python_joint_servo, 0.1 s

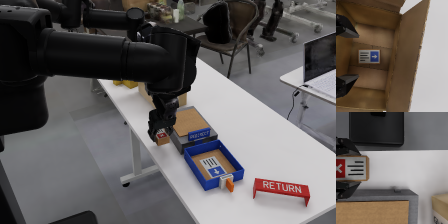R joints -88 -27 120 -101 -63 42 13, 379 -46 56, 0 26 -97, 100 0 0, 46. L joints -57 45 -61 -75 132 48 69, 510 277 117, 17 4 -98, 24 -97 0, 72. Camera 39 -869 761, 34 75 -56, 91 -42 0
right.servo_j([-1.537, -0.473, 2.086, -1.764, -1.096, 0.737, 0.236])
right.gripper.move(0.046)
left.servo_j([-0.991, 0.790, -1.069, -1.308, 2.299, 0.844, 1.207])
left.gripper.move(0.072)

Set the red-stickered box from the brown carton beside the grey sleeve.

right.gripper.move(0.028)
left.servo_j([-0.991, 0.786, -1.070, -1.298, 2.302, 0.844, 1.206])
left.gripper.move(0.071)
